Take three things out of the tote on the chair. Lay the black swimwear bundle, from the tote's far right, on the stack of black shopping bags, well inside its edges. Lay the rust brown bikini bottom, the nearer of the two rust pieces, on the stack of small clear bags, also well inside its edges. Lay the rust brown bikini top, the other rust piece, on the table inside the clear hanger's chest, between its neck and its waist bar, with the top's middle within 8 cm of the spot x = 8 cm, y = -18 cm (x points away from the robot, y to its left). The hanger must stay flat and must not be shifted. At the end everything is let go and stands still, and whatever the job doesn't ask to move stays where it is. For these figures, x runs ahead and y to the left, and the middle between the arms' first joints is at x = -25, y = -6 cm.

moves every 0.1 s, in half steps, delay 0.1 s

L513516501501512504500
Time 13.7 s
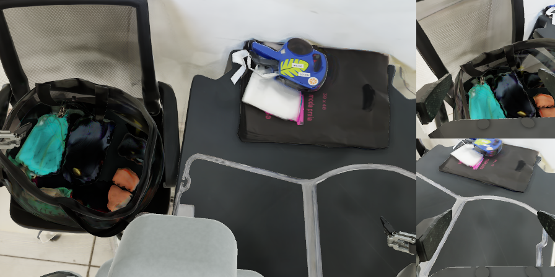C567 R603795333477560576596501528101e585766194 L387790390540557572588499452101e354758245

L526532505502524508500
L532548506502532510500
L532552506502536510500e477458548
L532556506500536510500e479458555
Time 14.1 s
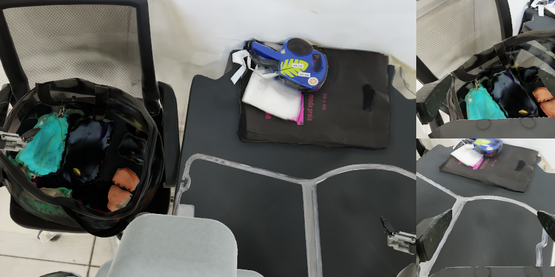C567 R603795333477560576596501528101e585766194 L393795391550557565577505437101e352755250

L530560506500534512500
L530558506500534512495
L531556504500536512495
L532554506502536512494
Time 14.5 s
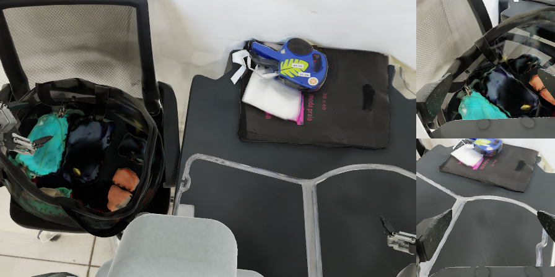C567 R603795333477560576596501528101e585766194 L400805392560560552558512419098e348748263

L530556506502536512500
L530556506500536512500
L530556506500536512500
L532556506502536512500
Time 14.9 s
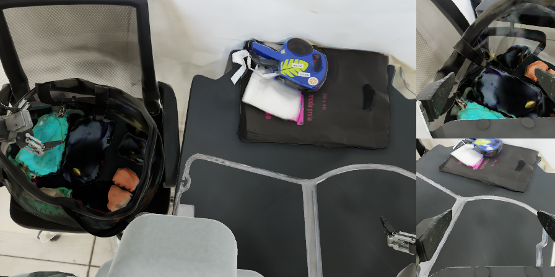C567 R603795333477560576596501528101e585766194 L408814393567564537533519408094e347743279

L529556504500536512500
L529556504501536514500
L530556506503536514500
L531556504502534512495
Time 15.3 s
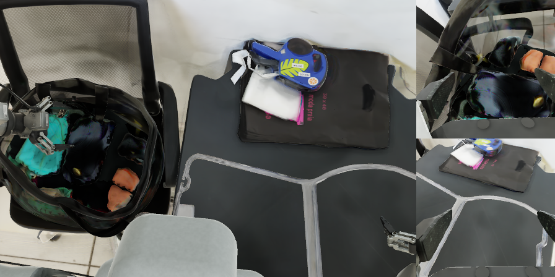C567 R603795333477560576596501528101e585766194 L415824395569569521506523403094e350739297

L531558504500532512495
L536560505500524508500
L540562506501518506500
L535564503499514506500
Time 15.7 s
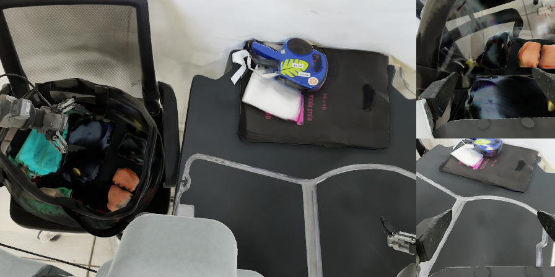C567 R603795333477560576596501528101e585766194 L423835396568573508485525404089e356738313

L535556503499512506500
L529548504501512504500
L525540501501510504500
L516534501499506504500
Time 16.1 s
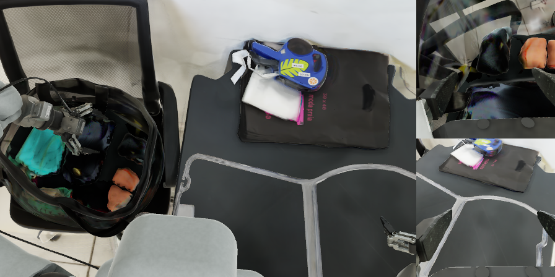C567 R603795333477560576596501528101e585766194 L430845397566575503476525406089e361740322

L515526501500506502500
L511520502
L508518500500504502500
L508516500
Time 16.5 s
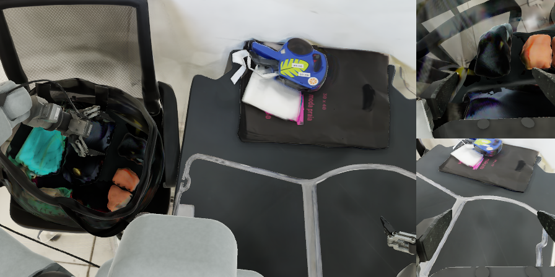C567 R603795333477560576596501528101e585766194 L433849397565576501472525407089e363741326

L509514502500504502500
L506514501
L508514500500504502500
L504510499
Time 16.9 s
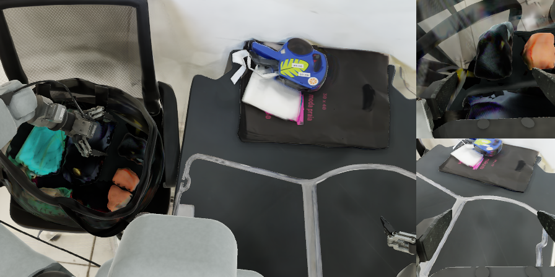C567 R603795333477560576596501528101e585766194 L435852398564577500470525408089e365742329

L502506500
hold
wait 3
L513516495
L527532492500502500500
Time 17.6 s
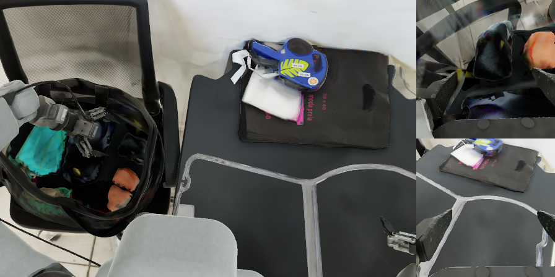C567 R603795333477560576596501528101e585766194 L436853398564577499469525408089e366743330

L538542486
L534540489
L527532490
L515520495
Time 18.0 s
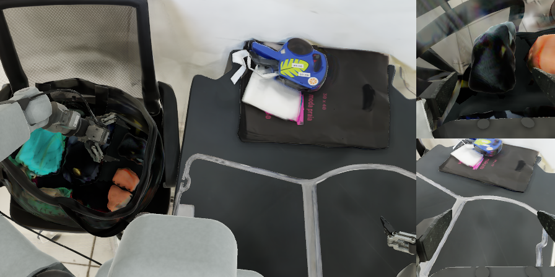C567 R603795333477560576596501528101e585766194 L442860396564577499468525409089e369745333

L512516498e516500517
L512516500e518498519
L512516500
L509512502
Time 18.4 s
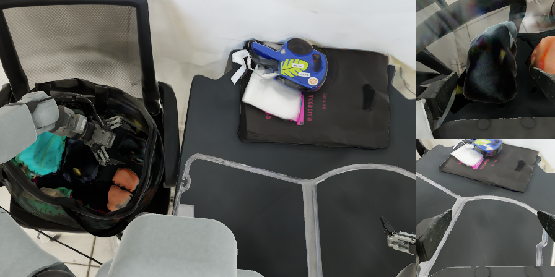C567 R603795333477560576596501528101e585766194 L445864396564577498468525409089e371746336

L510510500
L510510498
L510512498
L508512498e515500513
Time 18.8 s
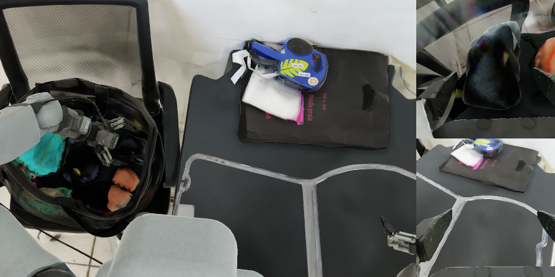C567 R603795333477560576596501528101e585766194 L447866396564577499468525409089e373747337

L504506501498500500460e513498512
L500500502498502500460
L499498504500500500460
L498500502500500500460
